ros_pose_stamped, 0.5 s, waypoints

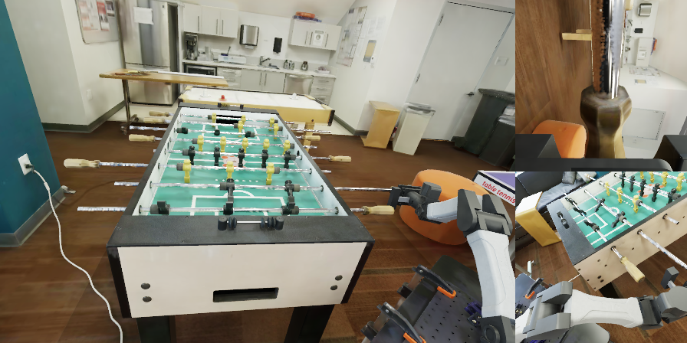R 417 -582 73, 74 -65 -17, 15 -9 99, 31. Camera 162 610 607, 64 -60 -47, -63 -76 11
pose: {position: {x: 0.4169, y: -0.5823, z: 0.0732}, orientation: {x: 0.692, y: 0.327, z: 0.259, w: 0.589}}
gripper: {position: 0.0314}

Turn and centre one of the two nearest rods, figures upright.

pose: {position: {x: 0.4460, y: -0.5317, z: 0.0739}, orientation: {x: 0.613, y: 0.283, z: 0.327, w: 0.662}}
gripper: {position: 0.0206}
